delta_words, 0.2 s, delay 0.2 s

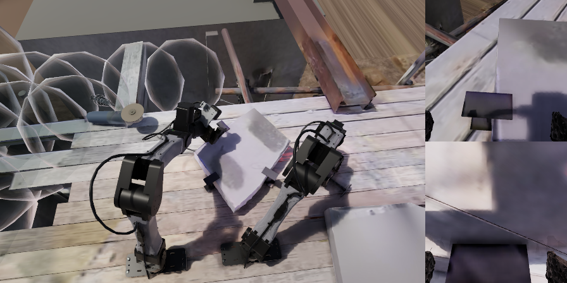R 435 911 388, 36 87 -34, 70 -1 72, 83. L -1 794 566, 66 51 56, 65 0 -76, 86. Camera 932, -2 85 52, 100 2 0

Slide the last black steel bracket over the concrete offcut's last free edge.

R tipaway 0 close 41 L right 0 tipaway 0 open 1
